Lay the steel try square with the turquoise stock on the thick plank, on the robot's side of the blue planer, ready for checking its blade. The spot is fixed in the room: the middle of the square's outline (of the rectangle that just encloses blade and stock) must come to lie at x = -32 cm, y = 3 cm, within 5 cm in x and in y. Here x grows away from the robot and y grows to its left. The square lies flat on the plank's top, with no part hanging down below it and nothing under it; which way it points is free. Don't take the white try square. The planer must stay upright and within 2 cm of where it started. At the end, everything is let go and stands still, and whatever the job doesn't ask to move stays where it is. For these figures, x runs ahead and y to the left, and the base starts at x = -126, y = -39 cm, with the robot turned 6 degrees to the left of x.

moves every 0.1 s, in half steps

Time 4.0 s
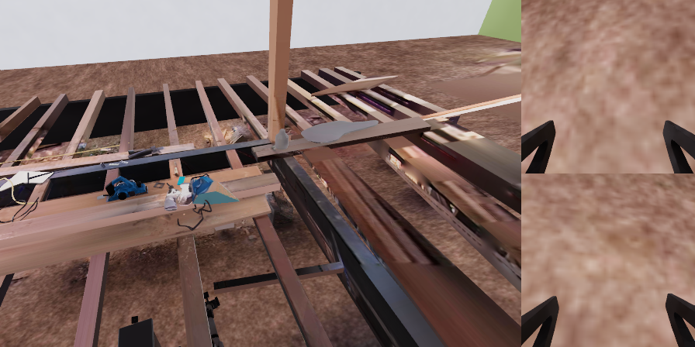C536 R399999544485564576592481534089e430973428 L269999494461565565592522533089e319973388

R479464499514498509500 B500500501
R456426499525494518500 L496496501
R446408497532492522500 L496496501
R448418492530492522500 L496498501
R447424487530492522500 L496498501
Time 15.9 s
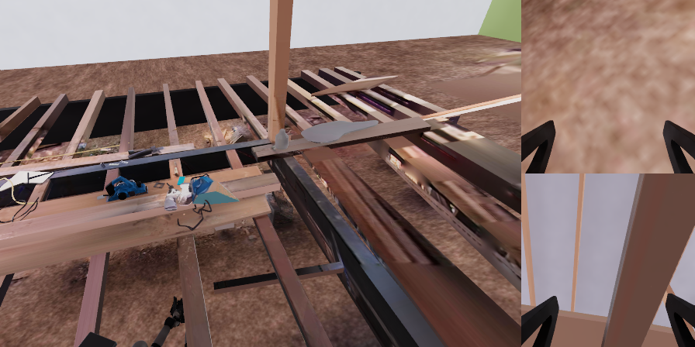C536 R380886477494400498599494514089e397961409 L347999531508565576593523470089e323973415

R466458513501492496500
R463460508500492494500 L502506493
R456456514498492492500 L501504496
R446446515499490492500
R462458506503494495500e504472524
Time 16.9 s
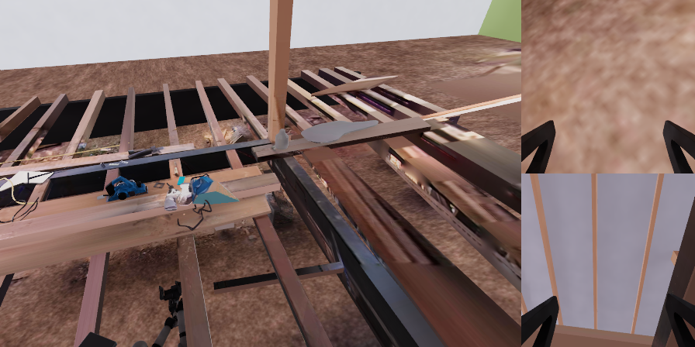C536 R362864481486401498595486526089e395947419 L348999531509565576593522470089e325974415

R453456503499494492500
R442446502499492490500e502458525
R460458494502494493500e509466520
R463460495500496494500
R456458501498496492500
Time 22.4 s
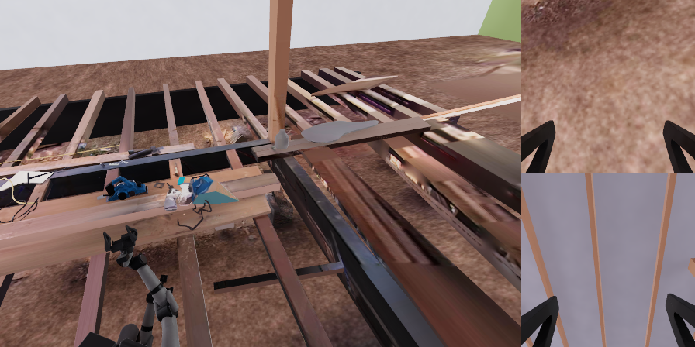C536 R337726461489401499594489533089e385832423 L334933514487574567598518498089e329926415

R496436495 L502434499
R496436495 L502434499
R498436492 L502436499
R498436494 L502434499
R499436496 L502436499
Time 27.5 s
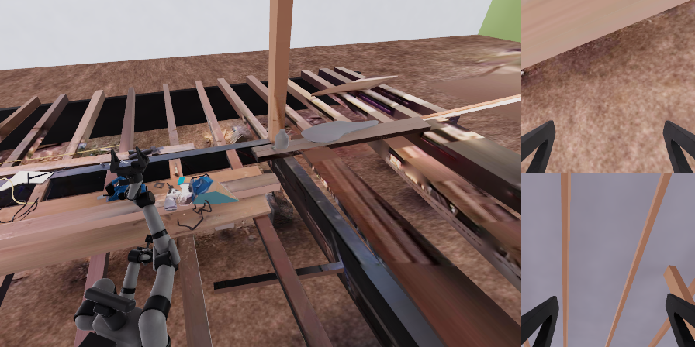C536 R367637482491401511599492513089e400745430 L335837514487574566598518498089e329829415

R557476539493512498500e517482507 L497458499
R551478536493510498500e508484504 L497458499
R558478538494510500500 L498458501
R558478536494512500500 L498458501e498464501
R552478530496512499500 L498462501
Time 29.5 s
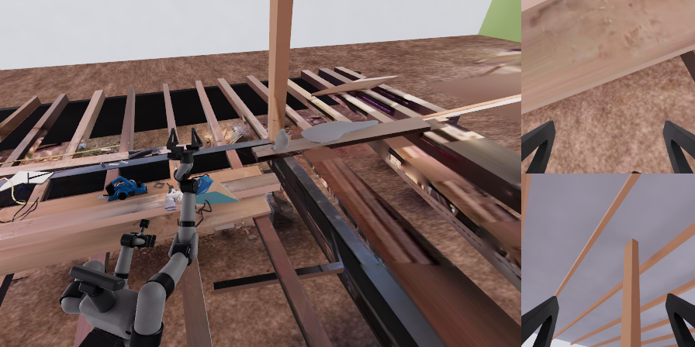C536 R419629509496407536596487477089e418734432 L335806514487574566598518498089e329799415

R556506518491510499500e508498499 L490456507506500494500
R553524514491510497500 L480452517511502490500
R549530516491508497500 L481456519511502490500
R558534517491510497500 L483454520510502491500
R562536516491512497500 L484450522511502488500
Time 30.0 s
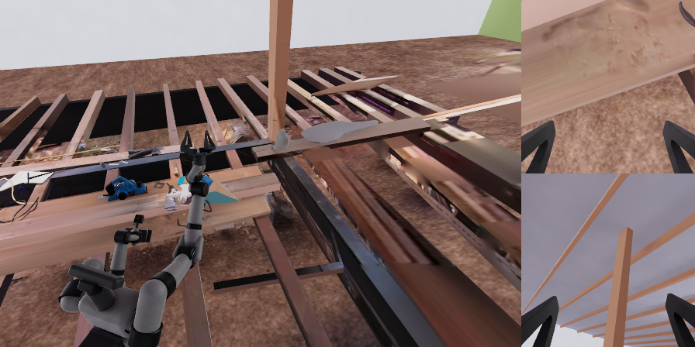C536 R432635513498410543594483470089e422736431 L330798517492571570599512499089e327796417

R556530511492512496500 L484450522512502492500
R557534513491512497500 L486452521512504492500
R559536513488510495500 L484448522513504489500
R556532511491510497500 L480448521511502490500e500490519
R561534508491512497500 L486448521511502490500e502490520
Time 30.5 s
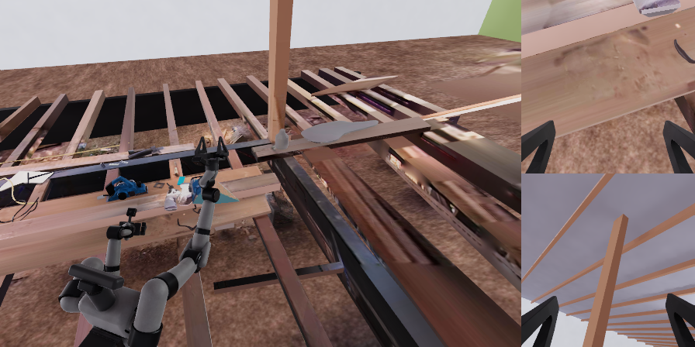C536 R445643516500413550590479463089e428740429 L325788522498565576600504499089e325794420

R554534506491510497500 L483450520511502490500
R552536506489510497500 L485454518511502490500
R535522503493506498500 L493474511506502494500
R524514503495504497500 L501486508
R523512501495504497500 L504492505
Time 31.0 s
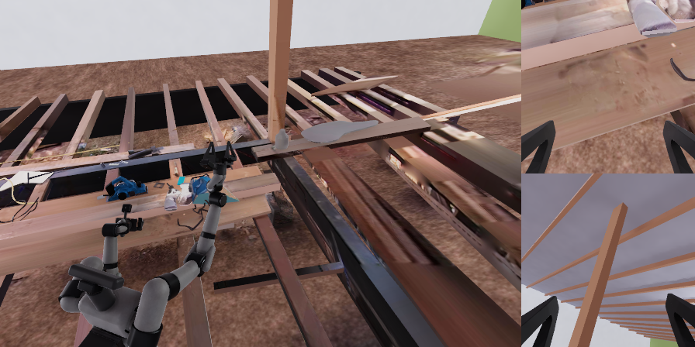C536 R454649517502417555588475459089e431744427 L322782524501561579600500499089e325792423

R530514501495506497500 L503492503
R528514502495506497500 L503492503
R520510502 L503492503
R518510503 L501492502
R520508502497502499500 L501494502
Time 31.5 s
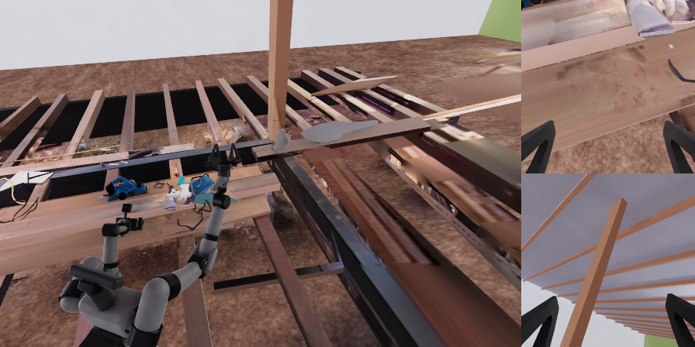C536 R458652517503418557586473457089e433745426 L323782525502561579600499499089e324792423

R518510503496504499500 L500494500
R517508501
R513506500
R508500499
R504498501
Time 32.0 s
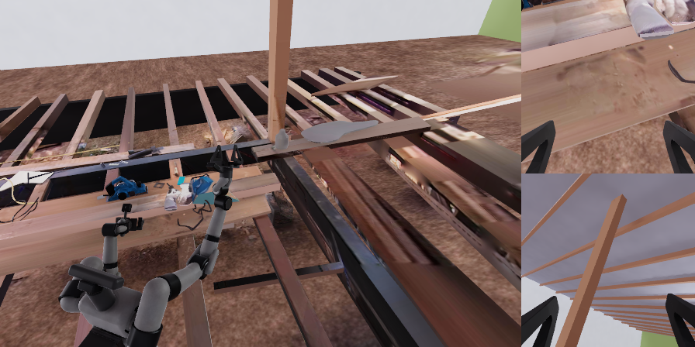C536 R461654518504419559585472456089e434745426 L323782525502561579600499499089e324792423

R504498501
R504498499
R504496499
R504496499
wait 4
B504503499
B509505499
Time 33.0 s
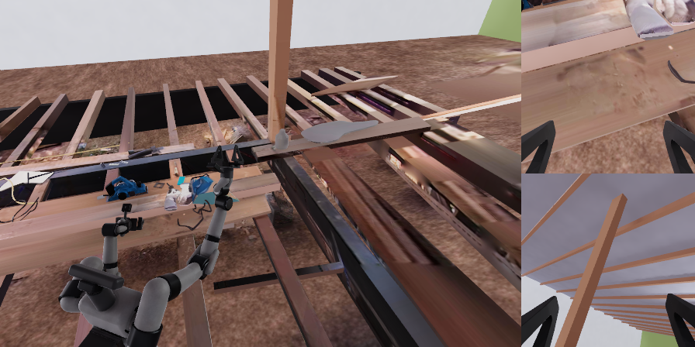C536 R461654518504419559585472456089e434745426 L323781525502561580600499498089e324792423

B513507498
B516509498
B517509498
B518508498
B518508497
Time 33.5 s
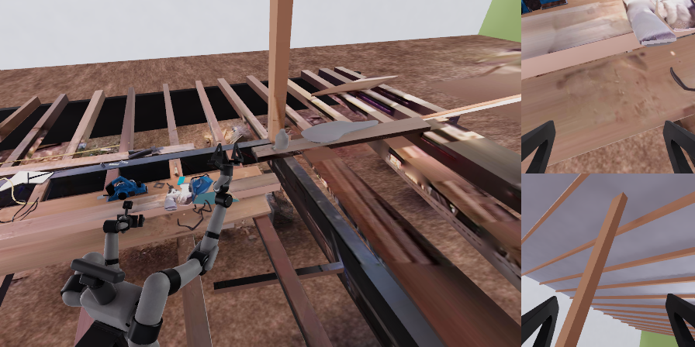C536 R461654523504419559585472455089e433745431 L322781531502561580600499498089e323792429

B518508497
B518508497
B518508498
B518508498
B518508498
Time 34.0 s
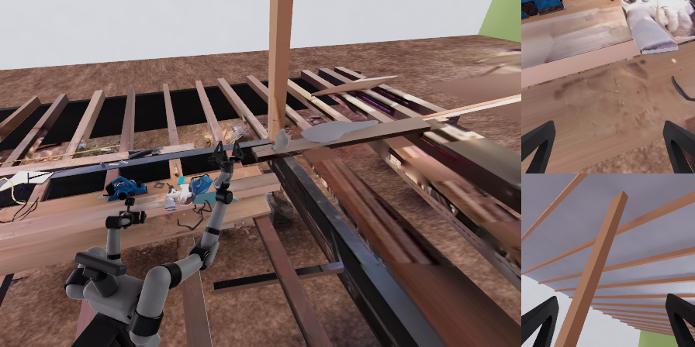C536 R461654529504419559584472455089e433745437 L322781537503561580600499497089e323792435

B518508497
B518508497
B518508498
B518508498
B518508498
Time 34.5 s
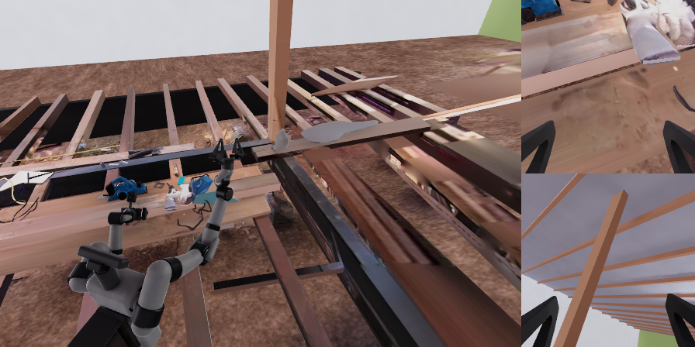C536 R461654534505419559584472454089e432745443 L322781544503561580600499497089e322792442

B517508497
B517507497
B517507497
B518507498
B518508498
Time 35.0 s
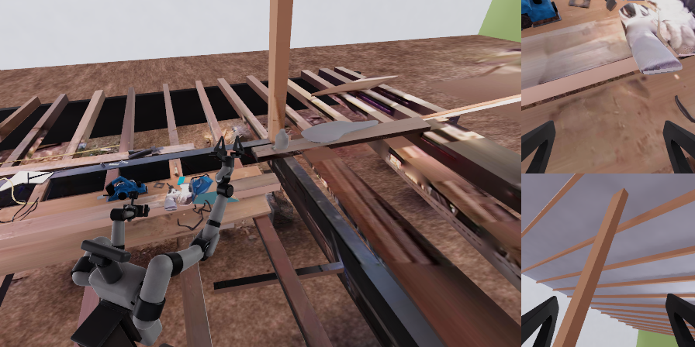C536 R461654540505419559584472454089e432745449 L323781550504561579600499496089e322792449

B518508498
B518508497
B518508497
B518508497
B518508498
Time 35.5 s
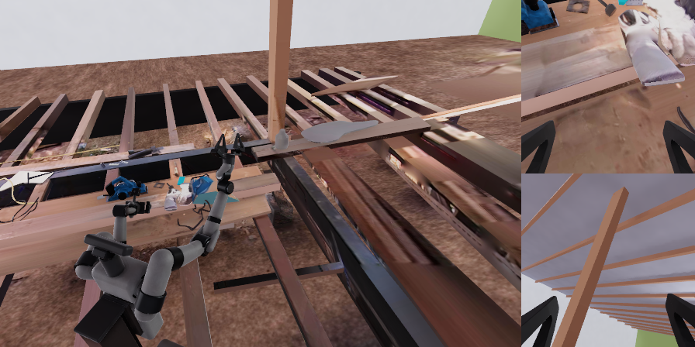C536 R461654546506419559584472453089e431745454 L323781557504561579600499495089e322792455

B518508498
B518508498
B518508497
B518508497
B518508497
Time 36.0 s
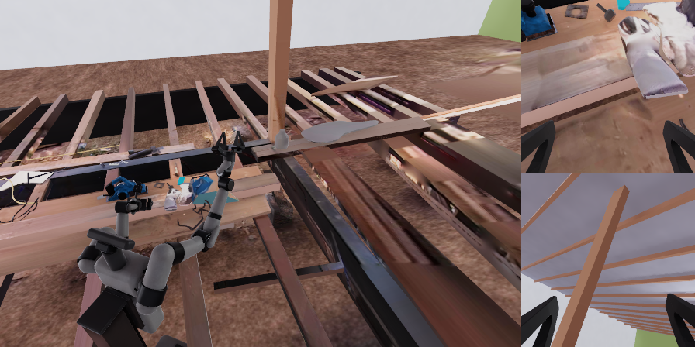C536 R462654551506419559583472452089e431745460 L324781564505561579600499495089e321792462

B518508498
B518508498
B518508497
B518508497
B518508497
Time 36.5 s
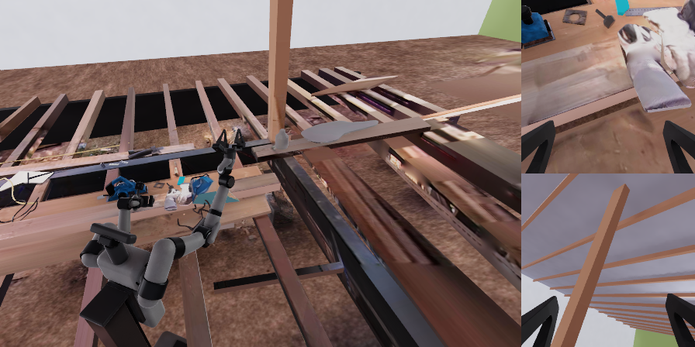C536 R462654557506419559583472452089e431745466 L324781570505561579600499494089e321792469

B518508498
B517508498
B517508498
B517508498
B518508497
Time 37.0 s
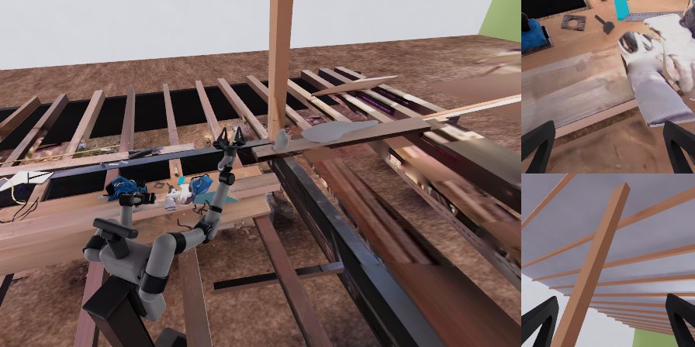C536 R462654563507419559583472451089e430745472 L324781577506561579600499493089e320792475

B518508497
B518508497
B518507498
B518507498
B518507498
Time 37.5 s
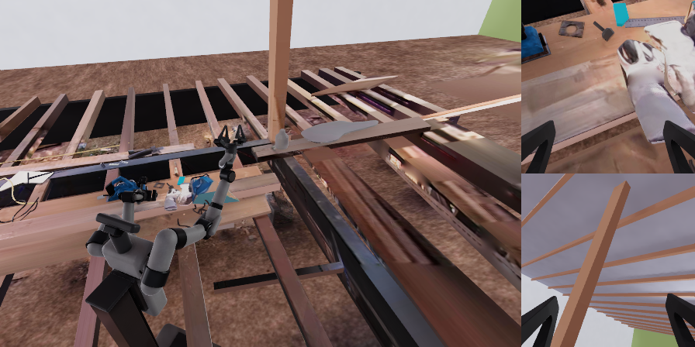C536 R463654568507419559582472451089e430745478 L325781583506561579600499493089e320792482

B518508497
B518508497
B518508497
B518508498
B518508498
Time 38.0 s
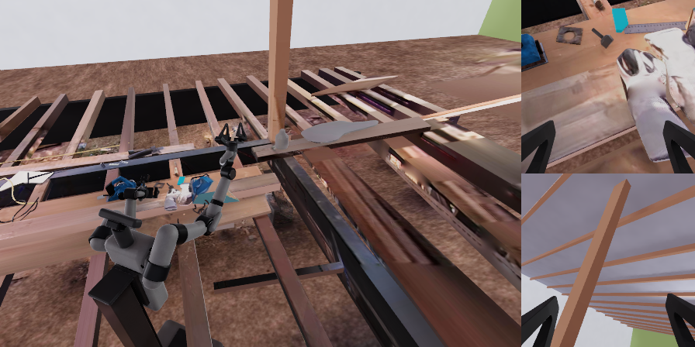C536 R463654574508419559582472450089e430745484 L325781590507561579600499492089e320792488

B518508498
B518508497
B518508497
B518508497
B518508498
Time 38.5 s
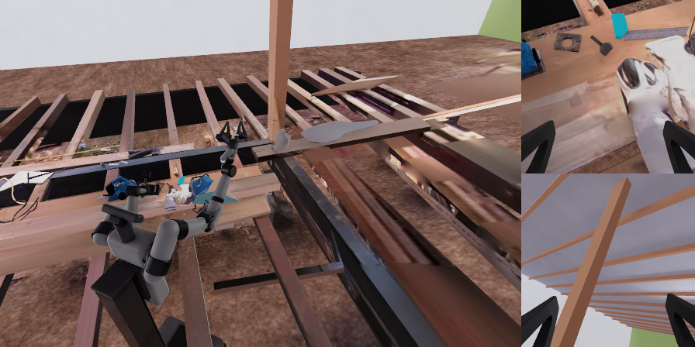C536 R464654580508419559582472450089e430745490 L326781597507561579600499491089e320792495

B518508498
B518508498
B518508498
B518508497
B517508497
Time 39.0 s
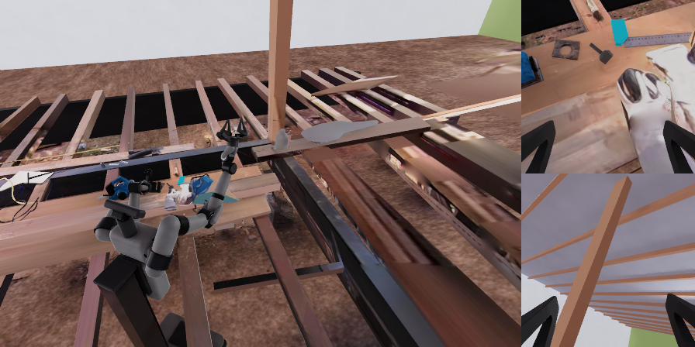C536 R464654585508419558581472449089e430745496 L326781603508561579600499491089e320792502

B517508497
B517508497
B518508498
B518508498
B518508498
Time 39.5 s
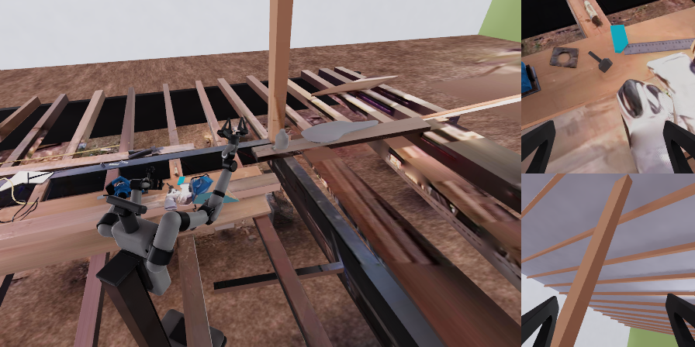C536 R464654591509419558581472449089e430745502 L327781610509561579599499490089e320792508

B518508497
B518508497
B518508498
B518508498
B518508497
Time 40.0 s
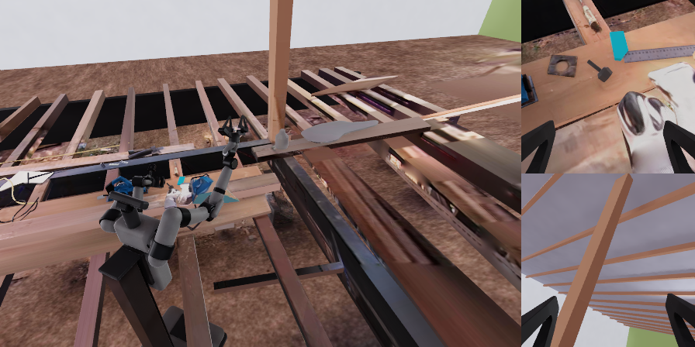C536 R465654597509419558581472448089e430745508 L328781616509561579599499489089e320792515

B518508497
B518508497
B518508498
B518508498
B518508498
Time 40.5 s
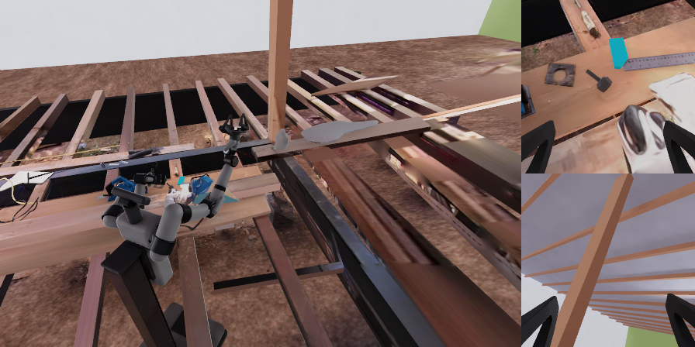C536 R465654602509419558580472448089e430745514 L328781623510561579599499489089e320792522

B518508497
B518508497
B518508497
B518508498
B518508498
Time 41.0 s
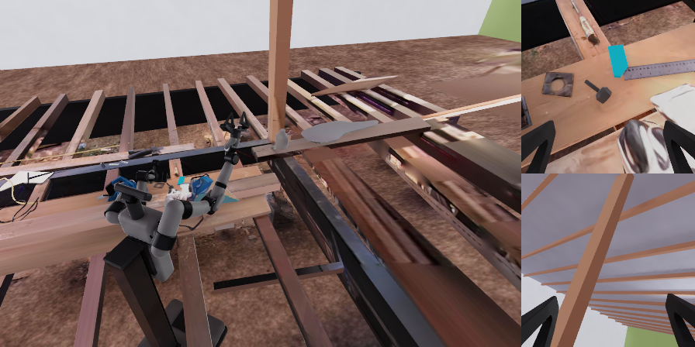C536 R466654608510419558580472447089e430745519 L329781630510561579599499488089e320792528

B517508498
B517508497
B517508497
B518508498
B518508498
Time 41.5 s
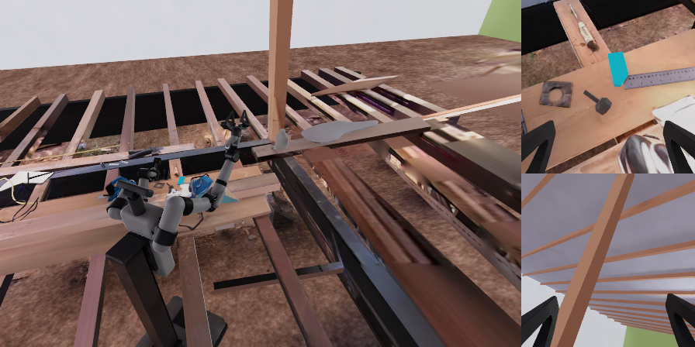C536 R467654614510419558579472446089e430745525 L330781636511561579599499487089e320792535

B518508497
B518508497
B518508497
B518508498
B518508498
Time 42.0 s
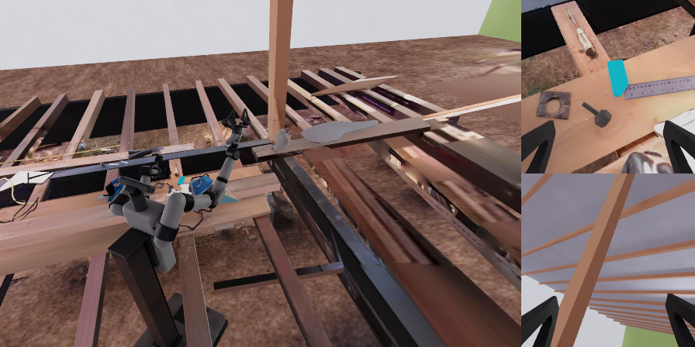C536 R467654619511419558579472446089e430745531 L331781643511561579599499487089e320792542

B518508498
B518508498
B518508497
B518508497
B518508497
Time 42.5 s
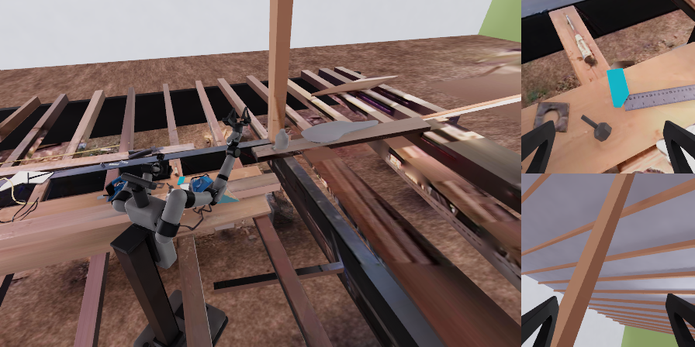C536 R468654625511419558579472445089e430745537 L332781649512561579599499486089e321792548

B518508497
B518508498
B518508498
B518508498
B518508497
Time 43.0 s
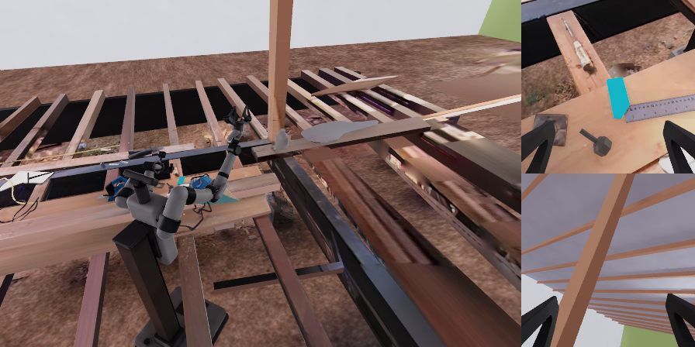C536 R469654631511419558578472445089e430745543 L333781656512561579599499485089e321792555

B518507497
B518507497
B518508498
B513506499
B508504499
